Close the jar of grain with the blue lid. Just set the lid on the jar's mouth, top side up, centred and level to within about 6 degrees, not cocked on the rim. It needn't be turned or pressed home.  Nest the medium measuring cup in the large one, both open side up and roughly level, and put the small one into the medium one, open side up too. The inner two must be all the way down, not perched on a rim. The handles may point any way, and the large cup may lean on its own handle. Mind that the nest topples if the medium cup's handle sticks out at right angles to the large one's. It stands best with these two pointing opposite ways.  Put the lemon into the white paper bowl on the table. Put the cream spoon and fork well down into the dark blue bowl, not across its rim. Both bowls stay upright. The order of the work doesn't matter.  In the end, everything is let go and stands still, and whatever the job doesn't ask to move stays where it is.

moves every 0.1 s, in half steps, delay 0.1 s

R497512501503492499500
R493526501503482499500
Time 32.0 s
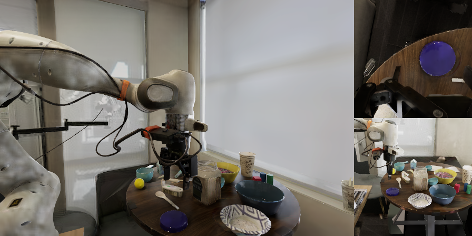C503 R498562380494600493435502576089e387483352

R485552503508464498500
R482576504512448495500
R475588504514440492500
R469592503515436490500
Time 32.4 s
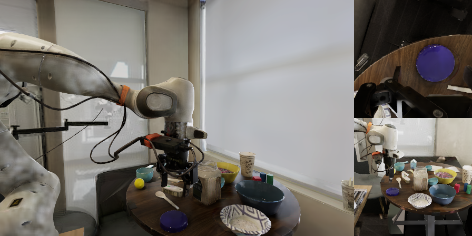C503 R497569381494600494423499564089e386484352

R471574503513446489500
R474554502510454490500
R484528500508470490500
R491510500505482491500
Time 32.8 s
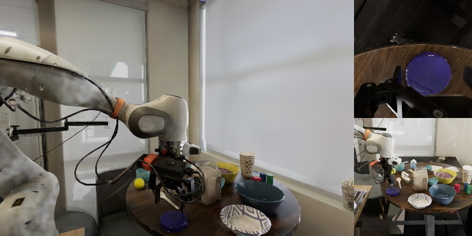C503 R493581381496600499409497542089e384485348

R498500499503488490500
R501496498502492492500
R501496498502494492500
R502498496501494494500
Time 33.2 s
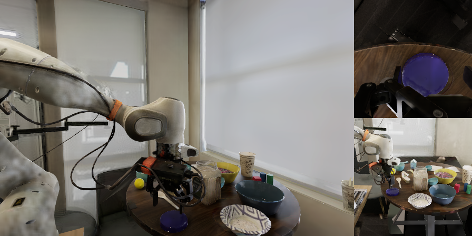C503 R492582382498600499408498539089e382485347

R499498497503496495500
hold
hold
hold
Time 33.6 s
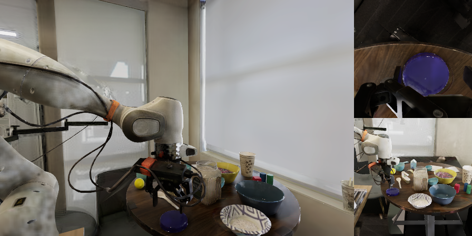C503 R492582381500600500407500538089e381486345

hold
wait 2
R503512499
R503524499
R503546499
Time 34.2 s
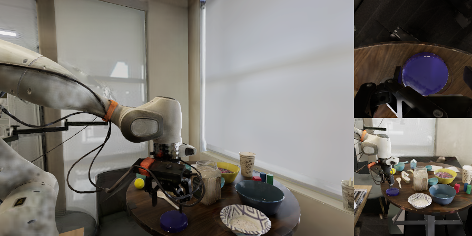C503 R492582381501600501407500537089e381486345

R503566499
R503572499
R504572497
R505562498
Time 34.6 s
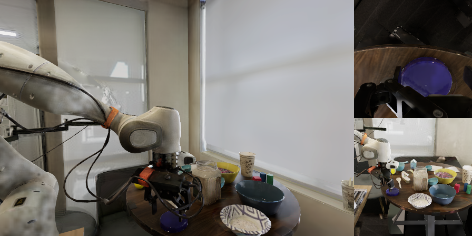C503 R492589382501600502407501537089e382486345

R507556499
R511540508
R514528517
R517518523
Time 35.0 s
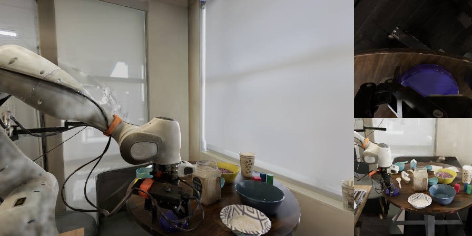C503 R492597382501600501407501537089e386485347

R517512527
R516508520
R515504515498506504500
R513502509498506504500
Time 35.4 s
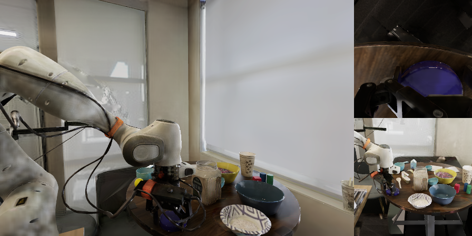C503 R493599385501600501406501535089e389484348

R512500507498508504500
R512500507498508504500
R512500507498508504500
R510502508498506504460
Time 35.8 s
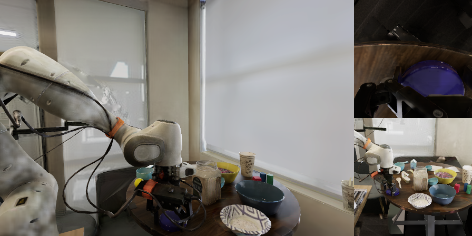C503 R493599385501600501407501536089e389484348

R505502507499504502460
R502502505501502503460
R496502503501502503460
R494502499501502503460
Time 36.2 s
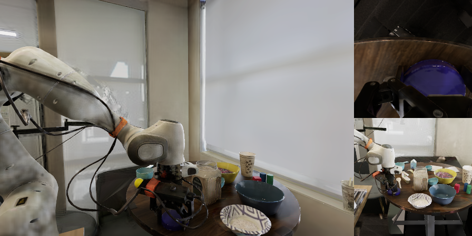C503 R495599386501600500407501537083e391483350

R493502496499500502460
R493502496
R493502496
R493502496
R493502496
R493492496
R493480496
R495458497
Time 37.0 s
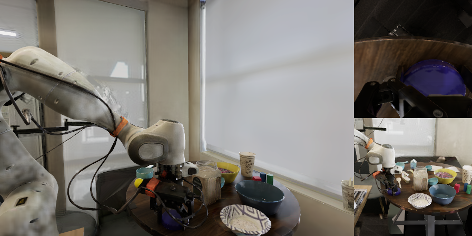C503 R495598386500600500407500538083e392483350

R499436497
R506418501502498496490
R509406505505496496490
R511418506506494494490
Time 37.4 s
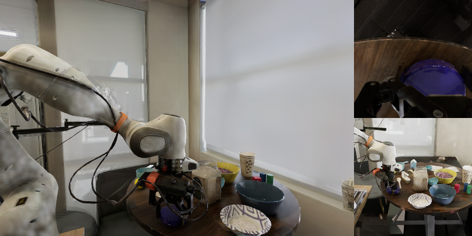C503 R494593386497600498407498537083e390483350

R510432508506490494490
R508454507505490496490
R506470506505492496490
R504478505505494496490
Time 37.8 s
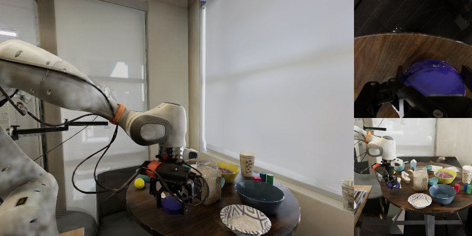C503 R494585386498600498407499536083e387484348

R504482505505494496490
R504482505505494496490
R504482505505494496490
R504484505505494496490
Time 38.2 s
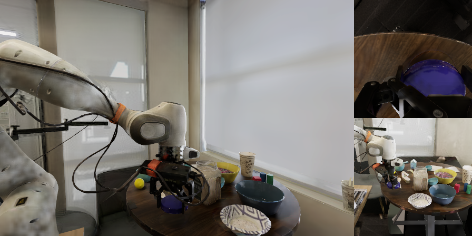C503 R495585387499600499406499535083e387484348

R503488504
R501494503
hold
hold
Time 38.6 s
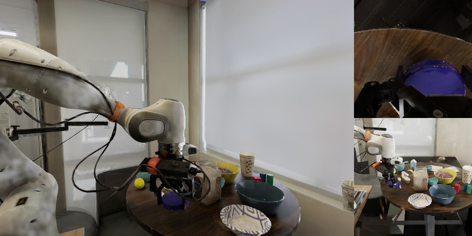C503 R495583387501600500406501533083e386485347

R498504499
R499504497
R498504499
R498504499
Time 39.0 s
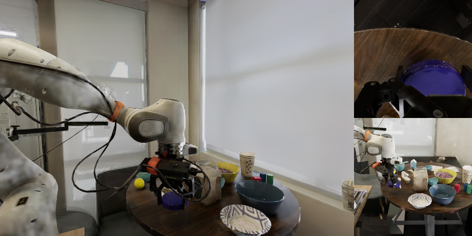C503 R495583387500600501406500533083e386485347

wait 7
R506488506498494499490
R509478509498488499490
R516456520498474499490
R525436530498462499490
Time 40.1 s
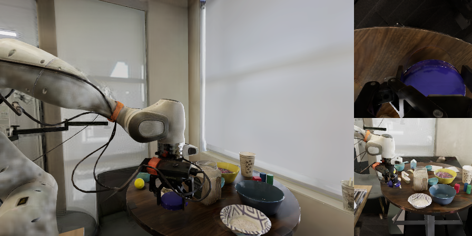C503 R495582388500600501404500529083e386485347

R538416543498440499490
R549404556499424502490
R558402568499408502490
R569406579498400504490
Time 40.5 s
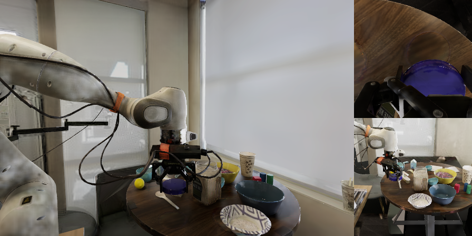C503 R498571394502600501400502499083e388484346

R574416586496394503490
R577424588496390503490
R576432587494392503490
R575438584494394503490
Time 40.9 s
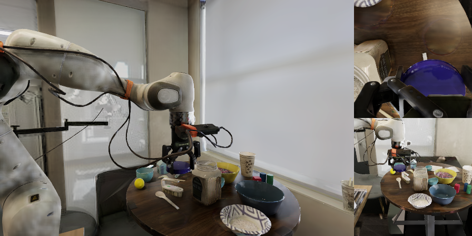C503 R505559406502600502415503447083e397483350

R569448574495408502490
R562456566496420503490
R550466550496440503490
R541472538496454503490
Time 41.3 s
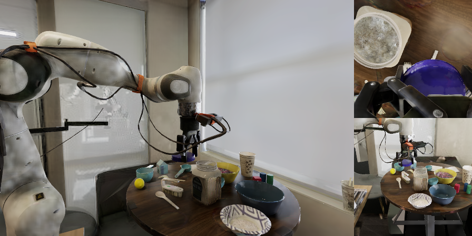C503 R513552416501600501448502415083e406482357

R530482525498472504490
R521488516498486504490
R515492510499494502490
R511494508
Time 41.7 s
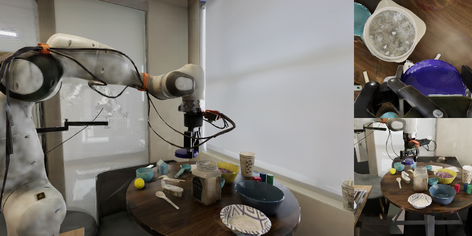C503 R516549419501600500461501408083e410482361

R510496508
R510496508
R508498507
R506498506
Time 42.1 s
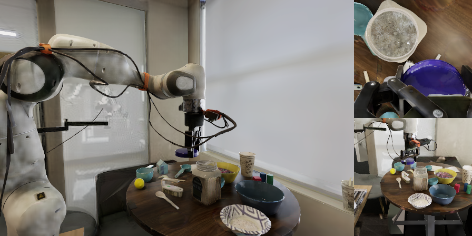C503 R516549419501600500462501407083e411482362

R504500505
hold
hold
hold
